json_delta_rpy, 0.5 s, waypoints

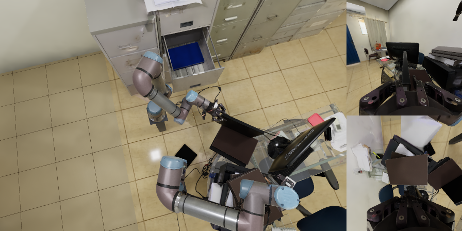R 480 -413 1335, 28 -24 -93, -1 97 -25, 1. L 468 70 1082, 71 -60 -37, -65 -76 -1, 35. Camera 39 -107 2306, 6 23 -97, 97 -26 0

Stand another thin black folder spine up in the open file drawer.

{"right": {"position": {"x": 0.0, "y": -0.2, "z": -0.2}, "grip": 0.00}, "left": {"position": {"x": 40.5, "y": -34.2, "z": -0.4}, "rotation": {"roll": 33.4, "pitch": 32.4, "yaw": 10.5}, "grip": 0.39}}
